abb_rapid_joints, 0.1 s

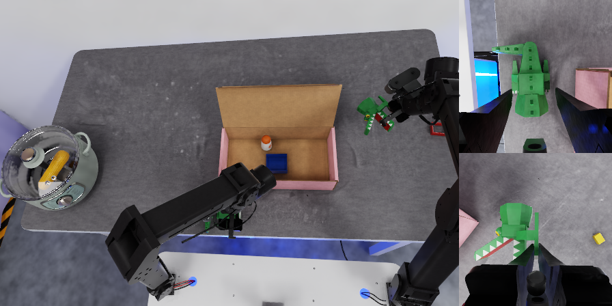R joints -7 112 94 -48 -16 -37, 467 -320 132, 42 22 -88, 54 -84 5, 5. L joints -50 100 69 -71 -12 -140, 198 128 69, 5 29 -96, 100 -2 4, 57. Camera -13 2 944, 40 14 -91, 4 -99 -13
T_ROB_R: MoveAbsJ [-7.3,112.4,94.3,-48.2,-16.3,-37.5], vmax, fine, tool0;
T_ROB_R: g_MoveTo 4.9;
T_ROB_L: MoveAbsJ [-50.0,99.7,69.5,-70.6,-12.5,-140.0], vmax, fine, tool0;
T_ROB_L: g_MoveTo 56.5;

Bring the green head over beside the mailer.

T_ROB_R: MoveAbsJ [-5.5,102.2,85.3,-53.0,-24.5,-33.7], vmax, fine, tool0;
T_ROB_R: g_MoveTo 0.0;
T_ROB_L: MoveAbsJ [-46.8,86.3,68.3,-71.3,-6.2,-129.2], vmax, fine, tool0;
T_ROB_L: g_MoveTo 57.5;
